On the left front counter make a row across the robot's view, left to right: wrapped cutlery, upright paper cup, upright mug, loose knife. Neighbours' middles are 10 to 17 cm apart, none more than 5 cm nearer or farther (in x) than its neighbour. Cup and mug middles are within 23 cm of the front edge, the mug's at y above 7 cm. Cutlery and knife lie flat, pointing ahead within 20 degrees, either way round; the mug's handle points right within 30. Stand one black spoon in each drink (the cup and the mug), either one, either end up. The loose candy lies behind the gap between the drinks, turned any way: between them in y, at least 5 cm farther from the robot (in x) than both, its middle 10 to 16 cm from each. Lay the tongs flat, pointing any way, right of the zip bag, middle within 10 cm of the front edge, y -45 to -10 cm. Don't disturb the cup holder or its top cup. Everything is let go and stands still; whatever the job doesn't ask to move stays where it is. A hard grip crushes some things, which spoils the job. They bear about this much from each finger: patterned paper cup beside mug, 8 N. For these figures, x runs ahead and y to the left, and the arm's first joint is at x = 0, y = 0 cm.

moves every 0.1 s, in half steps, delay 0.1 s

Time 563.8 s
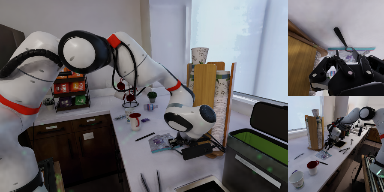C515 R542621421482578559404499471049e461497361

R495500496
R495502496
R496500498
hold
hold
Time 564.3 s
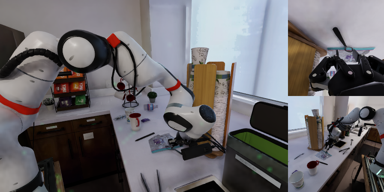C515 R541621421481579559404499471049e461497361

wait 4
R504508499
R506514498
R509516498
R510522497500502500500
R512526499
R514530499
R516532501
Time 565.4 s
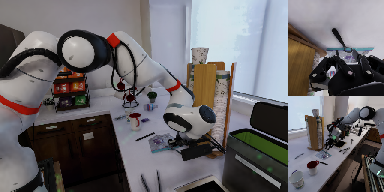C515 R541622420481578559404498472049e461497361

R520534503
R522532503
R524532505
R526532505
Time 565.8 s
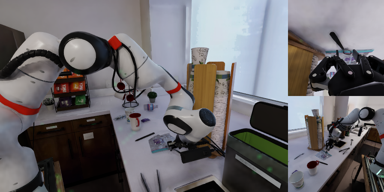C515 R540625419480578559404497472049e462498361

R528532507501502494500
R528532507501502494500
R526530508501502494500
R527528509502500493500
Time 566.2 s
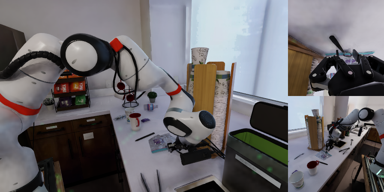C515 R540627419480579558404496473049e463499361

R526528511502500493500
R527528512502500493500
R527528512504500495500
R527528512504500495500
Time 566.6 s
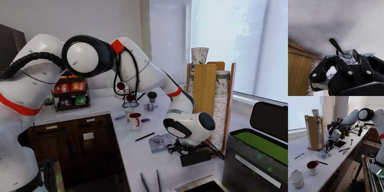C515 R540628418480579558404496473049e463500361

R527530512504500495500
R524534512504500495500
R524538512
R523540513
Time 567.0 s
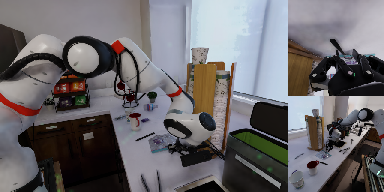C515 R540629419481579558404497472049e464500361

R521544511
R500500500500500500500
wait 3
R500500500500500500460
R500500500500500500460
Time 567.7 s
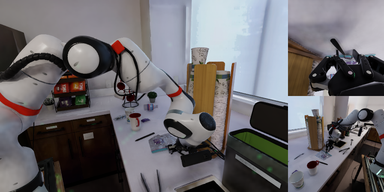C515 R541628419481579558404497472046e464500361

R500500500500500500460
R498502501500500500464
R498504501500500500474
R498504501500500500484
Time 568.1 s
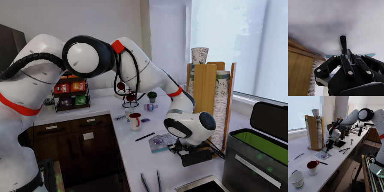C515 R541628418481579558404497472008e463500361

R498504501500500500492
R498504501500500500492
R498504501500500500492
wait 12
R501474492
R501444482
R469418499497500500492
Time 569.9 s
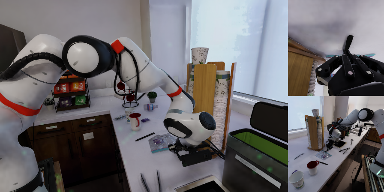C515 R540627418481579558404497472008e462498361

R438398517493500498492
R397394546488498497492
R369396565484498495492
R366402582474498489492
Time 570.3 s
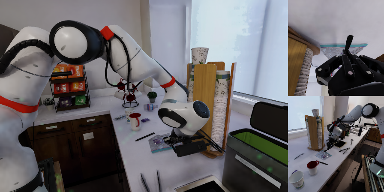C515 R530615423479580556405496471008e453488363

R370408590469498486492
R389410602460496480492
R405410610453494478492
R425410620448494474492
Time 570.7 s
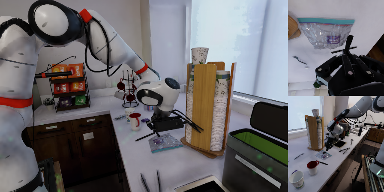C515 R510603439481590539406494467008e436477369

R440412629448496472492
R451414633443496468492
R462414638439494466492
R466414637429494463492
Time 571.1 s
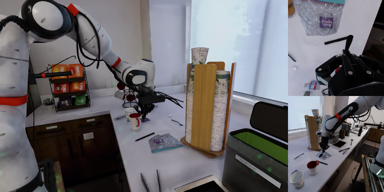C515 R496591458493599508407496463008e426475376

R471416640422492461492
R480426639421494460492
R502454612443498468492
R514468607450498470492
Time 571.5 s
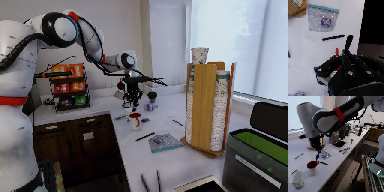C515 R484578474511595469410497457008e423482390

R525478582462500476492
R528512569470502480492
R521546564477502483492
R522580549485504487492
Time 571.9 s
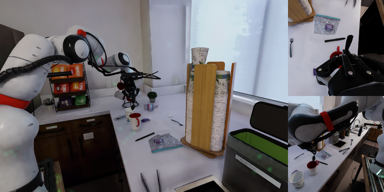C515 R483578482520586453411496455008e423495405

R522598536493504490492
R525602526498504491492
R527596522502502493492
R527574525505502494492
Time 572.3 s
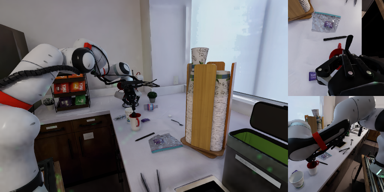C515 R483594483521582447410495456008e424504412

R524556525507502492492
R521542524508500494492
R519534525508500494492
R517522522508500494492
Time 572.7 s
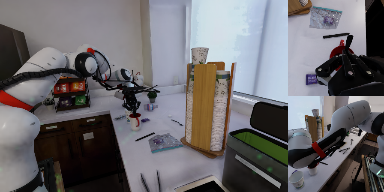C515 R484602484521582447410495456008e425508414

R517514519505500494492
R517508519505500494520
R517504519505500494520
R517502519505502494519e513510500
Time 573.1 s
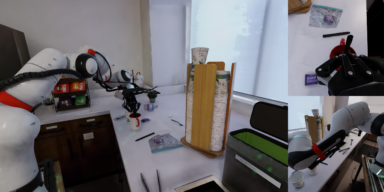C515 R484603484521582447410495456018e426509414

R517502519505502494510e513510500
R513504520506502495500
R509506516507502500500
R507504510
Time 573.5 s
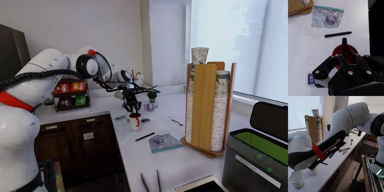C515 R485603486524583449410499457028e426509414

R504502505
hold
hold
hold
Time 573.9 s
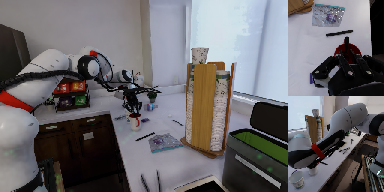C515 R486604487523584450410499457028e427510414

hold
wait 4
R496472505
R493446513
R504416525504504502500
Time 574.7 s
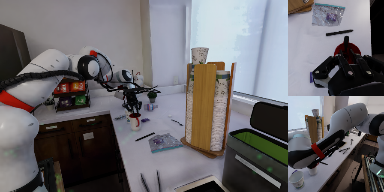C515 R486602488523584451410500457028e427510414

R513394530510508503500
R555404533527520509500
R594424534544532514500
R627464528558540516507
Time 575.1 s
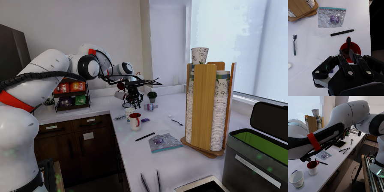C515 R492588493520589459407505465028e431510413

R648498533568546513507
R645538538572546508517
R632562540572546505512
R614584541570546499521
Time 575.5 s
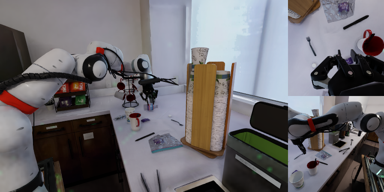C515 R519589498512599490401511490046e442511406

R606594540569544498513
R604592537566544495520
R608586533564542491511
R615576533563542487509
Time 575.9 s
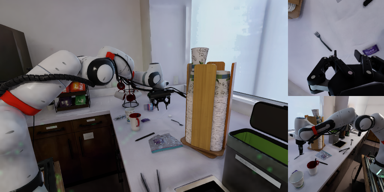C515 R539603504518596522402514517066e450516401

R624568534564540481500
R615562533557536482500
R607560531549532482500
R575558529533522487500
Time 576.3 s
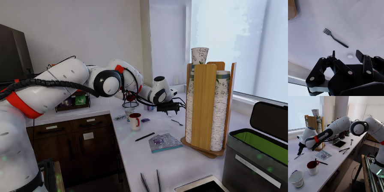C515 R557614506534584543410516540068e456527400

R545556526521512491500
R524534522514506495500
R513512520510504497500
R511494517506502498500
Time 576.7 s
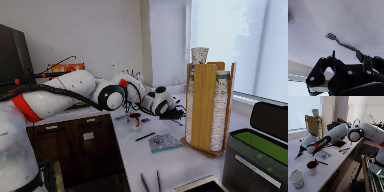C515 R562623508538579547412515545068e458538401

R507488515
R504490512
R500496510
R499500506
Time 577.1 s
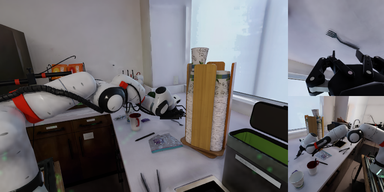C515 R563621509539578549413515546068e458540401

hold
hold
R502502496
R502502496
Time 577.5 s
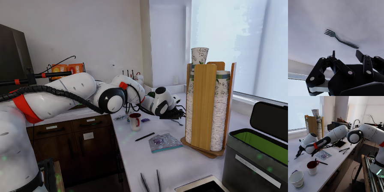C515 R563621510539578549413514547068e458541401

hold
hold
hold
hold
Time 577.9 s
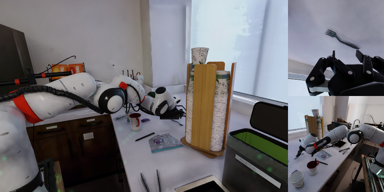C515 R563621510539578549413515546068e458542401

R500506500
R503510500
R506514501
R507516502
R508518504
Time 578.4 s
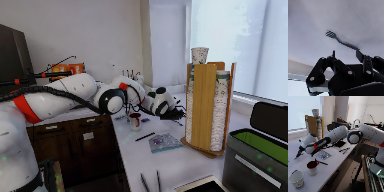C515 R563623510539579548412515546068e458543401

R508516504
R508516504
R508518504502502499500
R507516502
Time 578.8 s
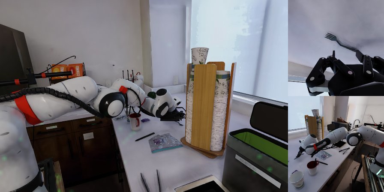C515 R563626510539579548412515546068e457547402

R507516502
R504514502
R504512502
R504512502
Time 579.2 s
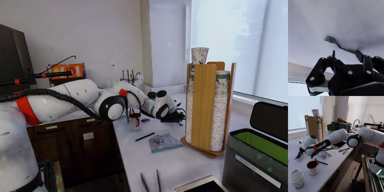C515 R564628510539578548412515546068e457550402

R504514499
R503518498
R502520496
R499524496
